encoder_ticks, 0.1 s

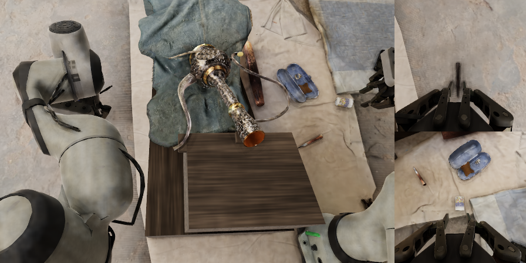R joints 78 -49 -110 -130 -43 131 -82, 447 -677 72, 4 29 -96, 98 -18 -2, 52. L joints 75 -70 -104 -129 -75 101 -149, 378 245 19, -24 6 -97, 23 97 0, 30. Camera -1 -2 885, 37 -10 -92, -4 -100 9
2935,1496,797,571,1557,3541,1115,52,2901,1247,870,582,1194,3197,351,30

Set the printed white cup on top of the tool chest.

2978,1487,750,563,1525,3596,1141,52,2901,1247,870,582,1194,3197,351,30
